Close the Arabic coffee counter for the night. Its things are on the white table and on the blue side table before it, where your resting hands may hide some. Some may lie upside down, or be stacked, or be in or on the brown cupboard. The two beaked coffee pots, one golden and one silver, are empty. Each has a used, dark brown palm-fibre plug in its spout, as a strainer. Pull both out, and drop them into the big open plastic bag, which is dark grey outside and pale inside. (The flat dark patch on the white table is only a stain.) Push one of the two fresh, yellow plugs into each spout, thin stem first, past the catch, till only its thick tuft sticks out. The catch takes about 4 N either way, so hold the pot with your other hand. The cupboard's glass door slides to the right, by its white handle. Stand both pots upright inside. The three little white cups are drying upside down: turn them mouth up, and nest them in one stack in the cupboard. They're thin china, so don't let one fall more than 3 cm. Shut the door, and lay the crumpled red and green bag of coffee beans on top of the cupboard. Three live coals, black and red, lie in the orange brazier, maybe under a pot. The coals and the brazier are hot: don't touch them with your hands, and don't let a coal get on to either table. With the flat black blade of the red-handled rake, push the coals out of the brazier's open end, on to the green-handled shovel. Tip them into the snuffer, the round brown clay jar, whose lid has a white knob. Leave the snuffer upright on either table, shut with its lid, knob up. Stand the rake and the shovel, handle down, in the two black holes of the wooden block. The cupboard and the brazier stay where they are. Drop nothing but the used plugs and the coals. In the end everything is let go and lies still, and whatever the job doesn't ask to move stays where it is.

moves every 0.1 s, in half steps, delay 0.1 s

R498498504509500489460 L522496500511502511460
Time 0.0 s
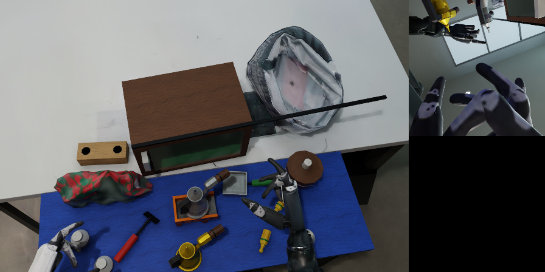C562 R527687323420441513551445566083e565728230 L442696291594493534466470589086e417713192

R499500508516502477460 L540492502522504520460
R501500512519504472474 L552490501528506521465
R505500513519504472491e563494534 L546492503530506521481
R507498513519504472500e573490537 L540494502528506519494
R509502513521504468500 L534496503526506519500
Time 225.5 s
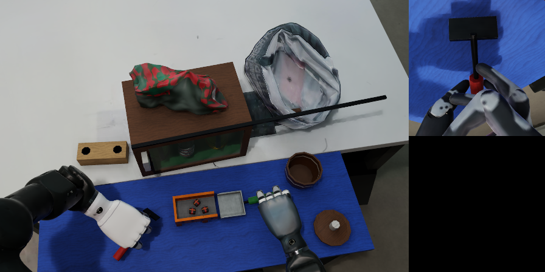C562 R537732329444571543457431558015e579727228 L459728304490595471580491441016e420642285

L518482476481468484490
L518482478481470484490
L518480478481470484490
L516482481481470488490e483494488
L516482481479470488490e487492489
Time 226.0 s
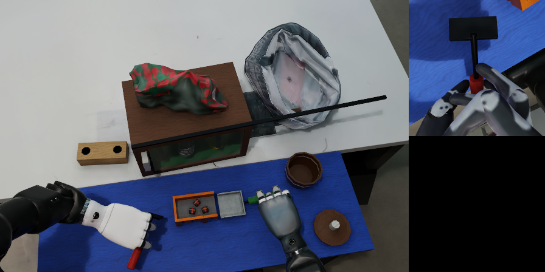C562 R537732329444571543457431558015e579727228 L465723299514589456591471469016e413642280

L516482483479472490490
L515480487481470490490
L515480491481470492490
L515480491481470492490
L517480494481470490490
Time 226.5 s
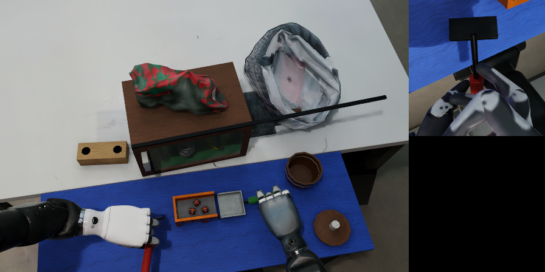C562 R537732329444571543457431558015e579727228 L470718297533579448592460498016e410640278

L517478494481470490490
L515478495481470492490
L514480497481470492490
L516480502481470492490e480500480
L518480502481470490490e480502480
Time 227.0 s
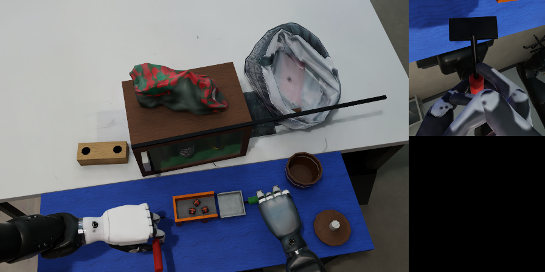C562 R537732329444571543457431558015e579727228 L474713296553565446584457531016e406639274

L520476506481470488490
L518482506479470490490
L519482510481470492490
L519482512481470492490e485506486
L521480516483470490490e487510487
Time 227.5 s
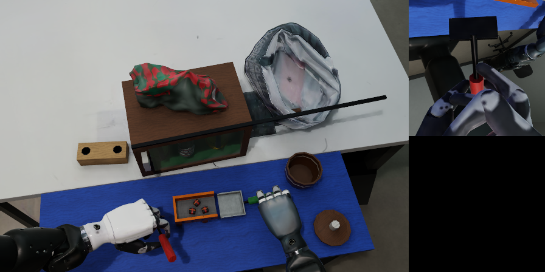C562 R537732329444571543457431558015e579727228 L479708298573550453568459561016e404638272

L520480520483468488490
L524486522481470488490
L528488525481472488490
L527490531483472488490
L529490533483472488490
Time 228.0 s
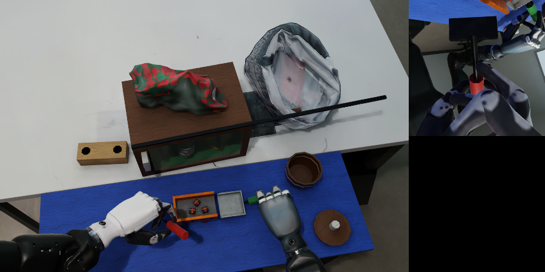C562 R537732329444571543457431558015e579727228 L484704305588536470542467584016e403640272

L528494539483470488490e511524513
L528494539483472488490e513528515
L526498541483470486490
L524500539487472487490
L520502522493484491490
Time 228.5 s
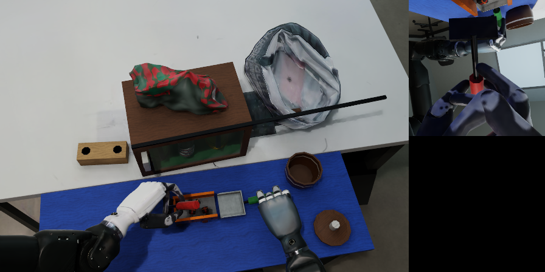C562 R537732329444571543457431558015e579727228 L489703316597523492513479597016e407644275

L514504519491486493490
L510504523489480491490
L512502521491482491490
L511502511494490495490
L507506509493486493490
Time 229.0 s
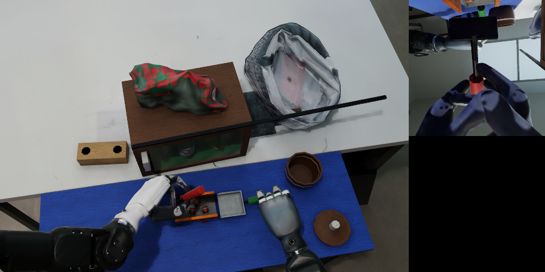C562 R537732329444571543457431558015e579727228 L492703321599515504498487599016e410648278

L505508513489478491490
L506508505491484493490
L508508499
L502514500
L500518500
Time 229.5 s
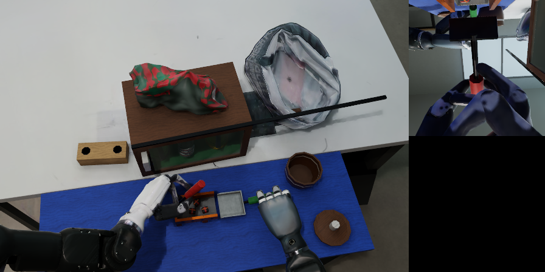C562 R537732329444571543457431558015e579727228 L493705323598511515486494599016e412651279

L500512502
L500506500
hold
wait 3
R498506500 L498506500
R494512499500498502490 L496512500
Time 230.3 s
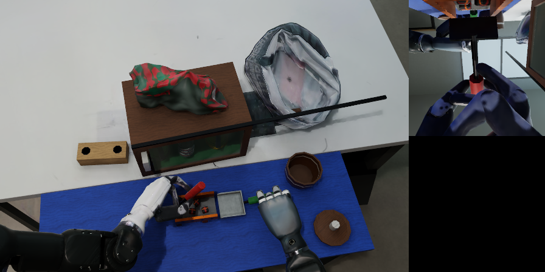C562 R537732329444571543457431558015e579727228 L493707323598511515486494599016e412653279

R488508499 L498518500
R486504499 L500522498
R482500498 L502522498
R482500498 L500522498
R482500498 L500518500e495526491
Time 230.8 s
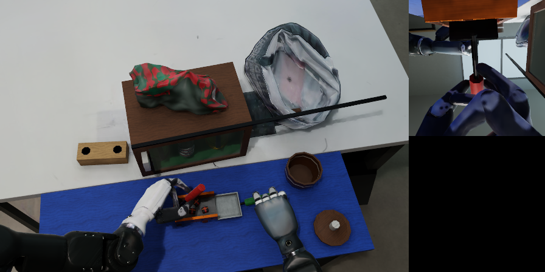C562 R534733329443570543456430557015e578727228 L493710323598511515486493599016e412656279

R482502500 L500516500e495526491
R482502500 L498512500
R482502498 L498506500
R488500501 L510500503
R494500501 L522500504
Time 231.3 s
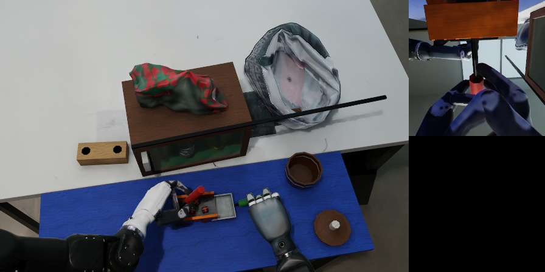C562 R530733328443570543457430557015e575728228 L493713323598511515485494599016e412660279

L530500505
L532500505
L530498505
L532496505
L532498505
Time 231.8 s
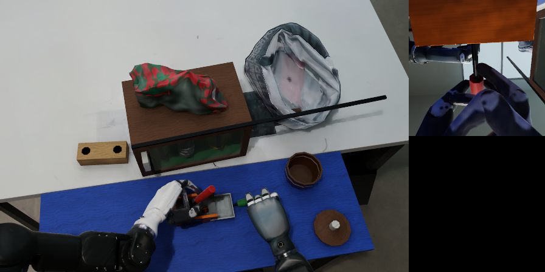C562 R530733328443570543457430557015e575728228 L499714324598511515486494599016e417662281

L532498505
L530498505
L530498505
L530498505
L532498505
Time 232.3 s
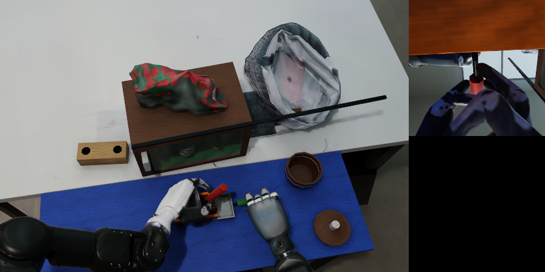C562 R530733328443570543457430557015e574728228 L506714325598511515486494599016e423663284

L530498505
L530498505
L524498504
L522498504
L510486503
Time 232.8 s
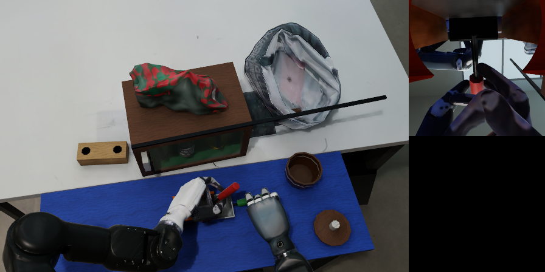C562 R530733328443570543457430557015e574728228 L512714325598511515486494599016e428664287

L504476502
L500476502e505472509
L498480504e505472509
L500482502
L500480502
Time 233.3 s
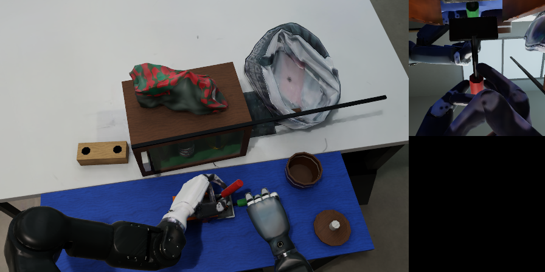C562 R530733328443570543457430557015e574728228 L514710326598511515486494599016e430661288

L498482502
L498482502
L498484502
L498490502
L498494504e504486504
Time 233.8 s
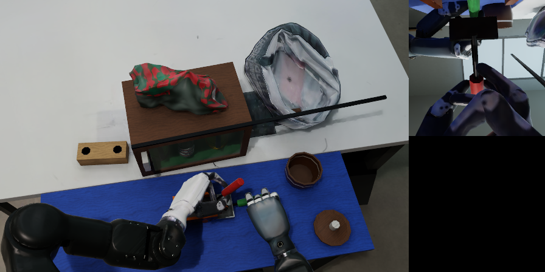C562 R530733328443570543457430557015e574728228 L514707325598511514486494599016e430658289

L498498502e506488505
L498496502
hold
hold
hold
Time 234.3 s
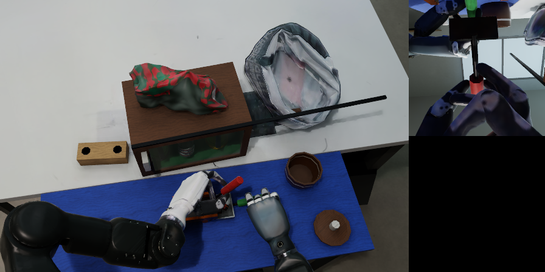C562 R530733328443570543457430557015e574728228 L513706326598511515486493599016e430656289

R510502501500502504490 L496470504514504503490
R522502500501502508490 L489442507527508507490
R520502500 L487446509525506507490
R522504500 L483446508525504507490
R524502500500500502490 L483436508529506509490
R522502500 L485450509521504506490
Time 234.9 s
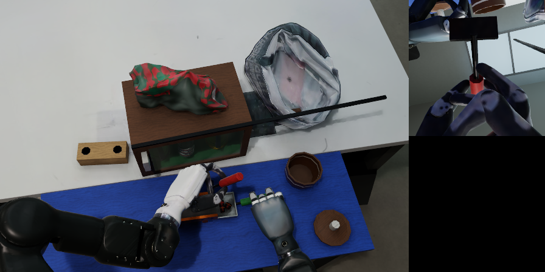C562 R532733329441568543460429558015e576727228 L512695327599512512492474596016e428649289

R520500500499500506490 L485444511523504506490
R520498500499498512490 L483436508529508509490
R518500500499498508490 L485448509523504506490
R516482502 L483444510525504509490
R514460501502496500490 L481432508533508511490
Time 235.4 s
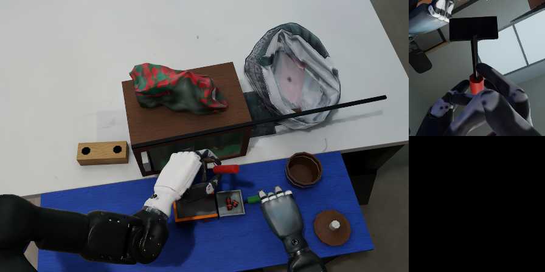C562 R536732330437565542465427559015e579727228 L509681329598515510498454589016e424640287

R533444511504496502490 L477422510537508512490e468466479
R548444519504494500490 L475422512537506512490e464470474
R562450526504496498490 L473424511535506512490
R564454528504496496490 L473426509535506513490
R567460531504494496490 L471428509537506514490
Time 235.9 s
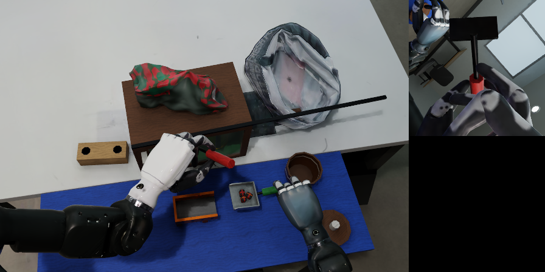C562 R546722333433563540465426558015e588725232 L504664329597522507511430571016e418633282

R569464531504494498490 L467436511535506515490e467472469
R548478521 L475462510519502510490e472490477
R548482523504498496490 L469464509519500510490
R556480528502494498490e566464527 L465458505529504515490
R546484521e560466522 L475468506519502510490
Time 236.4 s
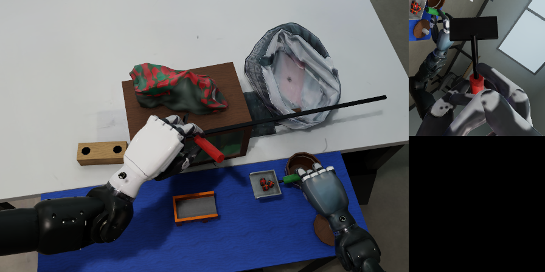C562 R557716338431561538464425555015e599720238 L499652330595531507523417550016e412626276

R556484526503498494490 L465472509519500512490
R560486528502494498490 L457472506526504521490e467492467
R571492533502496498490 L443474510530502523490e460494460
R581488538504498498490e567444529 L432478515530500521490
R550492523e558450522 L455492512517498514490
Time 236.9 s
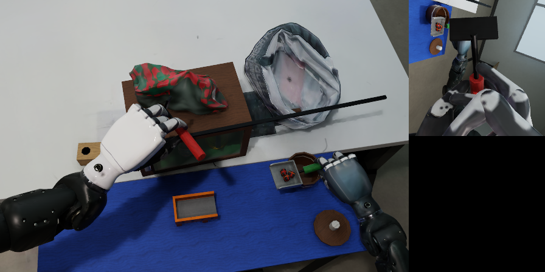C562 R570715345429560536463424554015e610712243 L490645331590543511538412529016e406623270

R560492524501498494490 L450502515515498516490
R569490531 L440508514522502524490
R552494523 L452506513515498516490e478512480
R550492523e540452522 L446512519513494515490e476518480
R554494525502496502490e543444530 L440524518518498522490
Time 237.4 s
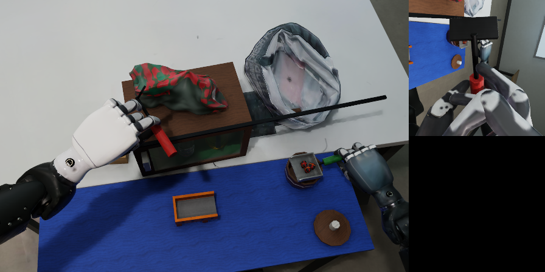C562 R582716350428561534462425553015e619704248 L479645334582554518552416515016e401622264

R560492524 L450522519512496517490
R556482526504504496490 L450524521513496515490
R536490518 L446536521516498522490
R533498515500500500490e522460520 L449538523512496519490
R523500512e524460518 L451540525510494519490e488530499
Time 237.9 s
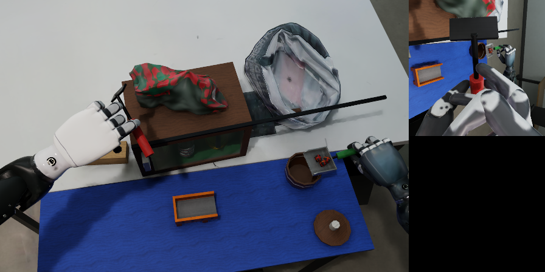C562 R591717354427560533462425553015e624696252 L468651338572564526566425503016e399625263

R525492513500502496490 L453548528512496523490e490538501
R523486512 L453548530510494519490
R512494505 L455550532510494517490
R506496503e513478507 L459552532514494521490
R502494500e515474508 L465554531512494521490
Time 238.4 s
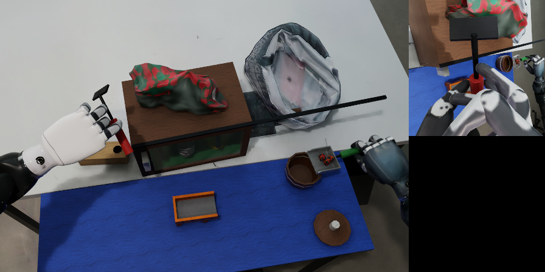C562 R594718355428561532461426555015e627692255 L457662344558573536578438498016e397631263

R510486503 L467558533510494521490e503540514
R509480507 L466560535512494523490e505546515
R504490502 L468558535510492519490
Re510480505 L473562533510490519490
Re511478507 L476564536512490523490
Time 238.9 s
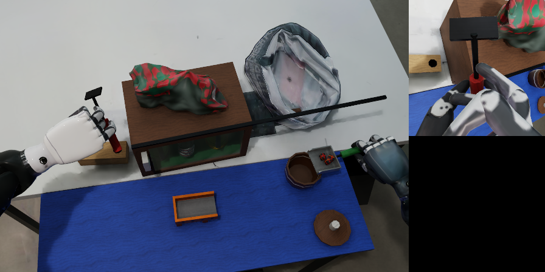C562 R595718356428561533461425554015e628689256 L448675352542578547589455496016e399639267

R506492503 L481560532510492521490
R504490504 L483562532510492521490
L483566534512492525490e514552517
R498506498 L487556527510492521490e511548511
Re507482507 L489556527510490517490
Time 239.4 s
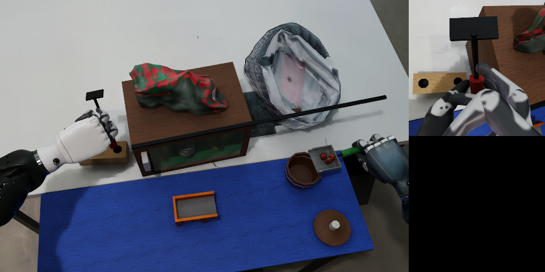C562 R595717356428561533461425554015e629687257 L444689360522579557597475498016e403647272

Re509480507 L489562531514488523490
R504492502 L496548522510492517490
R504492502 L501548512508494517490
R498504498 L497546514510492521490e508542501
R498508498 L497544514510492519490e506546497
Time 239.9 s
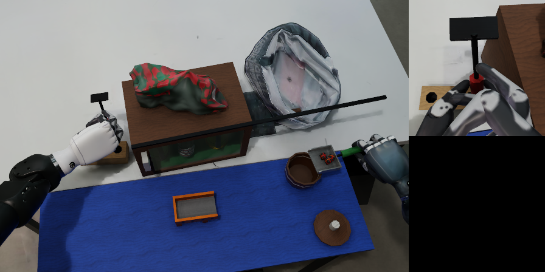C562 R595717356428561533461425554015e630684258 L442700366503574567600493503016e407655275

L499526508506492505490
Re505484507 L500524502505494507490
Re505482507 L500522504509494511490
R504492502 L502522502507494513490e499530492
R504492502 L506524499503496510490e499534490
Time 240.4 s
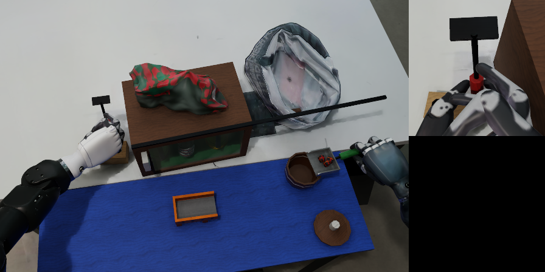C562 R595718355428562532461426554015e631683259 L441706369491568572600504509016e408661275

R498504498 L500516500502496500490
R496506498 L496516500
L498516500502498502490
L498518500
L500514500e501532488
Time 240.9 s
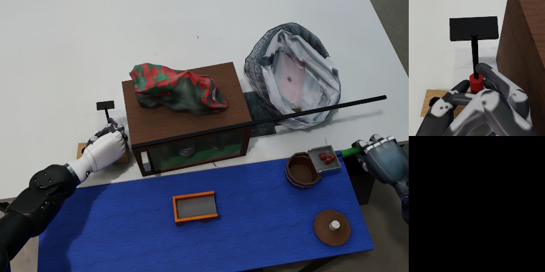C562 R595717356428561533461425554015e631682259 L441710368487567573599507511016e408666273

Re503488506 L500508500e497528488
Re503488506 L496506500
R502494502 L496504500
R502496502
R500504498
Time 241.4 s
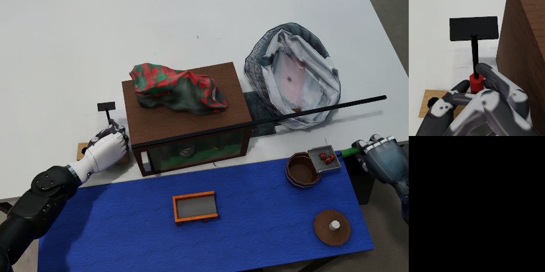C562 R595717356428561533461425554015e631681260 L442711369487566574599507511016e408669272

R500506498
hold
hold
hold
hold
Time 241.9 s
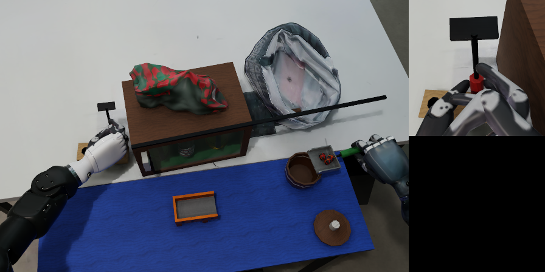C562 R595717356428561533461425554015e631681260 L442711369487566574599507511016e408669272

L502506498498500502490
L502510496496500502490
L502510496
L500510498
L500512498e501524492
L502512498e503528490
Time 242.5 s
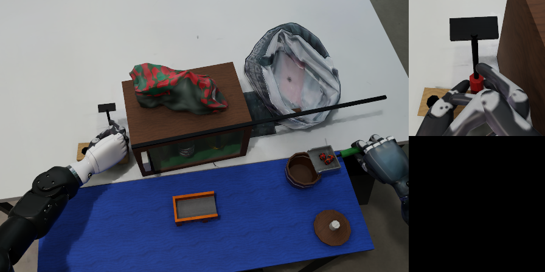C562 R595717356428561533461425554015e631681260 L442712368486567573599508511016e408670272

L500512498
L500512498
L500508500
L500506502
L500506504
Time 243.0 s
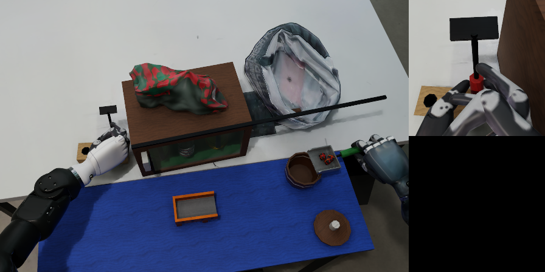C562 R595717356428561533461425554015e631681260 L442715368487568572599508511016e409674271

L498508504e506520497
L498506502e507524493
L498506502502500498490
L498506498506500501490
L500506496510500501490
